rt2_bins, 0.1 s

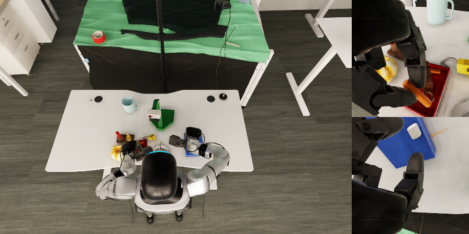R 305 -132 88, 0 11 -99, 100 2 0, 37, tips 2 60 132, 0 105 127, -44 44 62. L 247 140 76, 0 -19 -98, -100 -3 1, 9, tips 18 -74 126, 17 -86 129, -33 -36 59. Camera -162 -46 1157, 50 -2 -86, -5 -100 0

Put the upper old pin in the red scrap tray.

0 128 128 128 128 128 128 145 128 128 128 128 128 128 128 128 128 128 129 127 129 128 128 255 128 128 128 128 128 128 128 128 128
